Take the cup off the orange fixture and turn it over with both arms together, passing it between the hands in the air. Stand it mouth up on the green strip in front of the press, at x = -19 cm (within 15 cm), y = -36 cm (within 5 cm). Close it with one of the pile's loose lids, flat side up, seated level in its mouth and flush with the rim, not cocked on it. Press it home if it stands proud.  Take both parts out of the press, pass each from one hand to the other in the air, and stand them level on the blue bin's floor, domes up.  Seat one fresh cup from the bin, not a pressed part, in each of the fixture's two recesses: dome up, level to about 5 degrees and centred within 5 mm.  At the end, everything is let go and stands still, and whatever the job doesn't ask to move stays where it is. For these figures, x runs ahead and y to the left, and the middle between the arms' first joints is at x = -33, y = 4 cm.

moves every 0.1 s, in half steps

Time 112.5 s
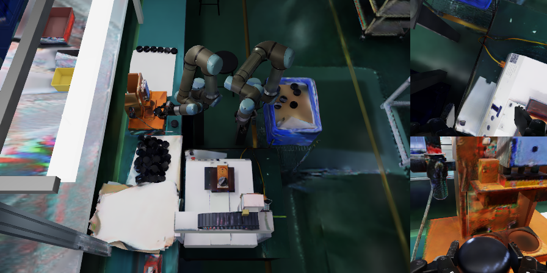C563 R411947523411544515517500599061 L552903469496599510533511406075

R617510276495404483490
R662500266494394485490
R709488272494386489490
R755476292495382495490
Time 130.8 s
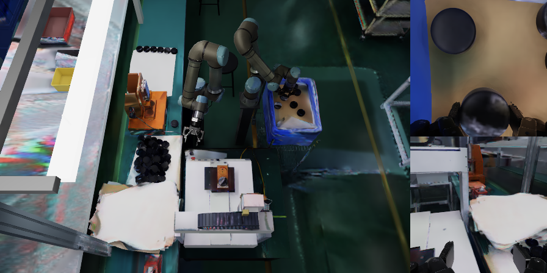C563 R475926449475534409404500527073 L659980581500600500600500499061

L500378500
L502424500
L502468500
hold
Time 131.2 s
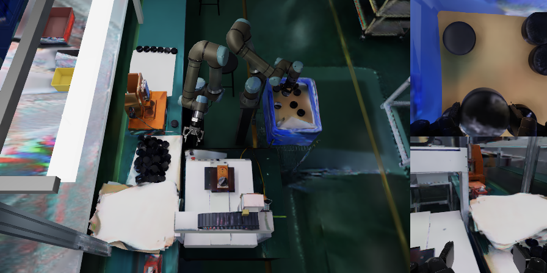C563 R475926449475534409404500527073 L660967581500600500600500499061

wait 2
L503496492
L513490474
L527480446
L539470413
L545460380
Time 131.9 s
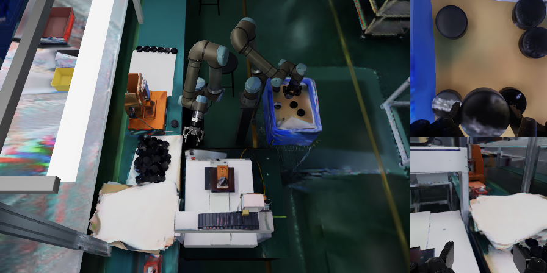C563 R475926449475534409404500527073 L665963570500600499600500499061

L545456345
L536454313
L520454284
L497454258
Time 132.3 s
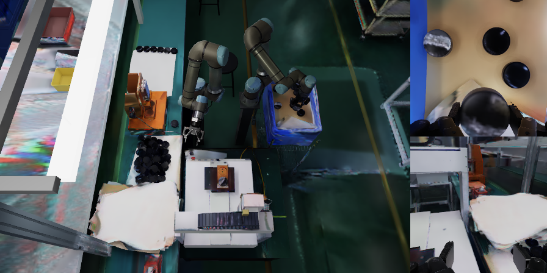C563 R475926449475534409404500527073 L670955535500600499600500499061

L466460235
L428466220
L386474215
L345482220
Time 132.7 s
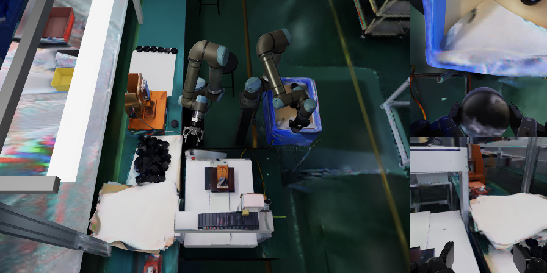C563 R475926449475534409404500527073 L656948484500600499600500499061

L388492325
L363498337
L322504328
L341504349
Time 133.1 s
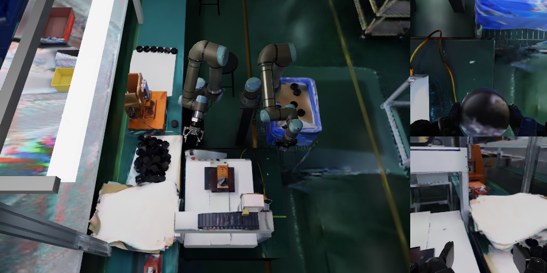C563 R475926449475534409404500527073 L627948450500600499600500499061

L330510376
L295512380
L315510394
L321516421
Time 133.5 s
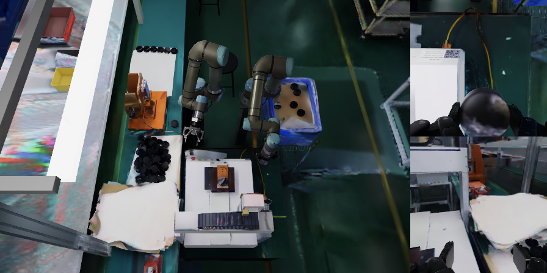C563 R475926449475534409404500527073 L596950430500600500600500499061

L301520432
L235526425
L271526453
L310524474
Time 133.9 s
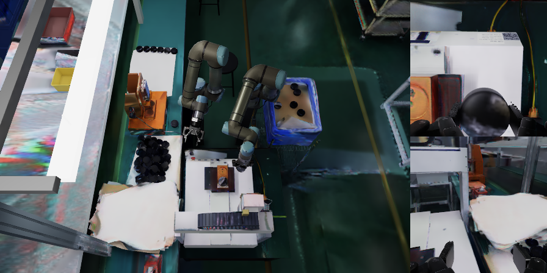C563 R475926449475534409404500527073 L558953420500600500600500499061

L358520488
L412512495
L462506498
L490502498
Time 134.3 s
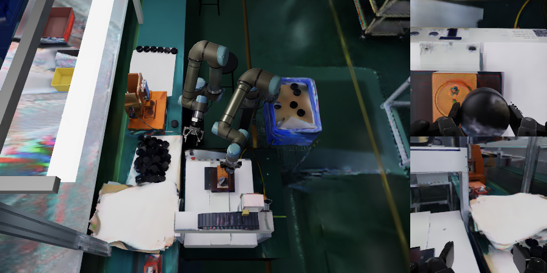C563 R475926449475534409404500527073 L539956418500600500600500499061

hold
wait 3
L478516500
L433544501
L415556502
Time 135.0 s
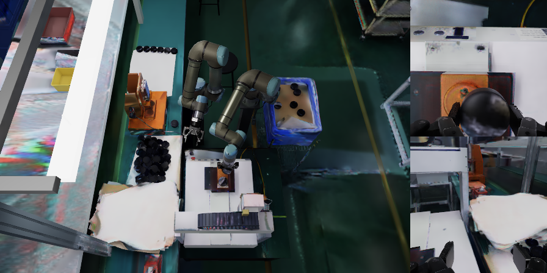C563 R475926449475534409404500527073 L535959418500600500600500499061

L445536503
L484510501
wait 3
L502500500
L502502500
L500502500
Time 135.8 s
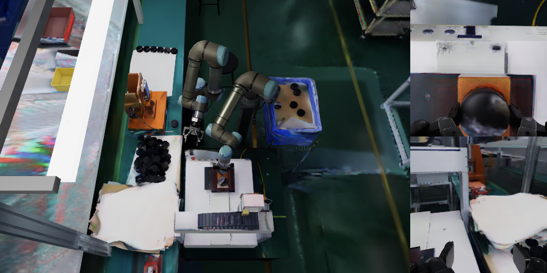C563 R475926449475534409404500527073 L528964419500600500600500499061

L500502500
L500504500
L500504500
L502506500
L502506500
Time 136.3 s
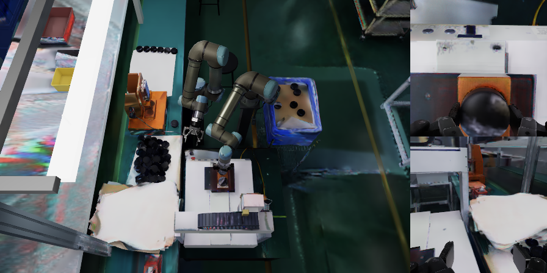C563 R475926449475534409404500527073 L528964418500600499600500499061

L502506500
L502506500
L502506500
L500504500
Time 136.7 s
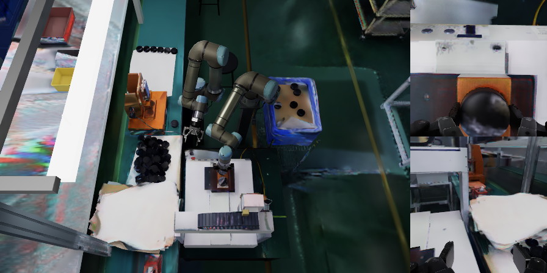C563 R475926449475534409404500527073 L528965418500600500600500499061

L500504500
hold
L500500500
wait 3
L500500500500500500514
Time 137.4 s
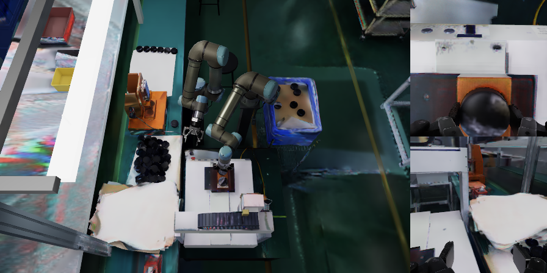C563 R475926449475534409404500527073 L528965418500600500600500499061

L500500500500500500514
L500494500500500500514
L500490500500500500507
L500446500
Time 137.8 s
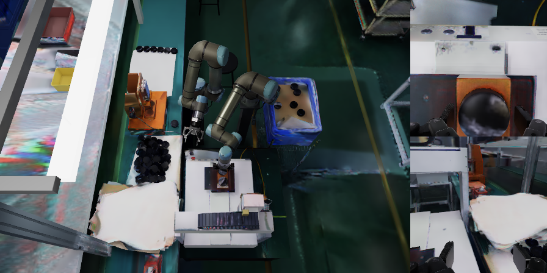C563 R475926449475534409404500527073 L528964419501600500600499499075

L498404498
L498374498
L498376498
L498418498
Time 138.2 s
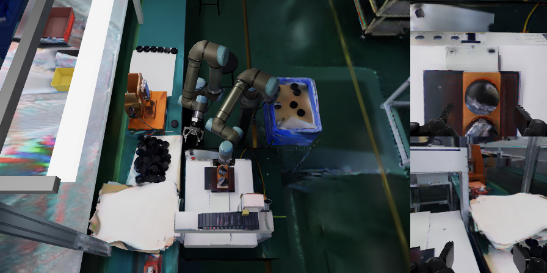C563 R475926449475534409404500527073 L528947419500600500600500499075

L498462498
L500496500
L500496500
L500496500
L500494498
L500496498
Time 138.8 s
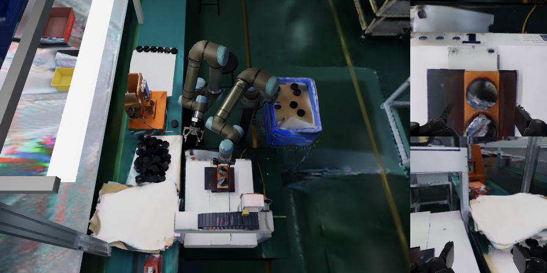C563 R475926449475534409404500527073 L528942418500600500600500499075

hold
hold
hold
hold
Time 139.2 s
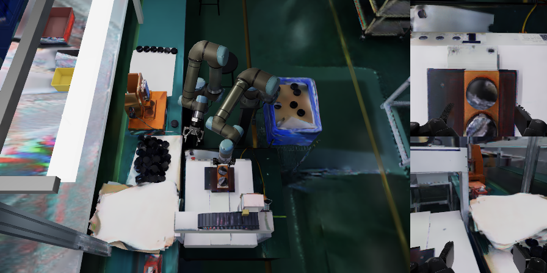C563 R475926449475534409404500527073 L528942418500600500600500499075

hold
hold
hold
hold
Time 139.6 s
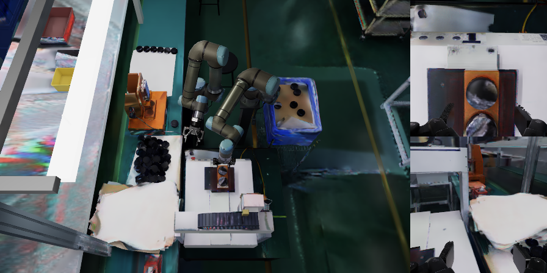C563 R475926449475534409404500527073 L528942418500600500600500499075

hold
hold
hold
hold
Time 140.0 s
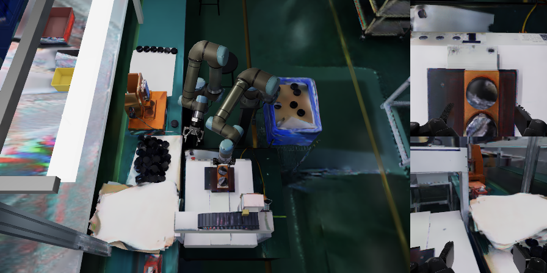C563 R475926449475534409404500527073 L528942418500600500600500499075

done
